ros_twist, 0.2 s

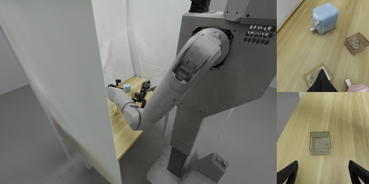R 413 66 78, -14 83 -55, 99 16 0, 76. L 656 5 108, 31 -72 -62, -92 -39 0, 0. Base. Head 0 64. Camera -122 733 826, 50 -65 -57, -79 -61 0

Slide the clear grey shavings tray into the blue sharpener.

right_twist: {linear: {x: 0.008, y: 0.010, z: -0.028}, angular: {x: -0.03, y: -0.01, z: 0.06}}
right_gripper: {position: 0.077}
left_twist: {linear: {x: 0.003, y: -0.008, z: 0.004}, angular: {x: 0.00, y: 0.00, z: 0.00}}
left_gripper: {position: 0.000}
cmd_vel: {linear: {x: 0.000, y: 0.000}, angular: {z: 0.00}}
head: {pan: 0.00, tilt: 0.00}
